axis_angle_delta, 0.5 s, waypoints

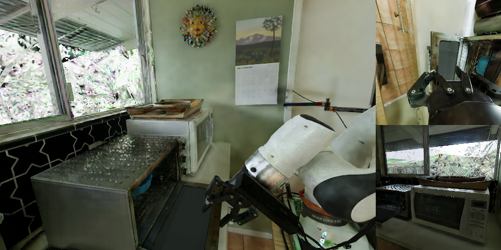R 331 276 126, 62 10 -78, 77 10 63, 57. Camera 243 662 477, 36 -90 -23, -93 -36 -4

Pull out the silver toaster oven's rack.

position: 14.5 1.8 5.2; rotation: 0.08 -0.99 -0.06 15.0; gripper: 3.4
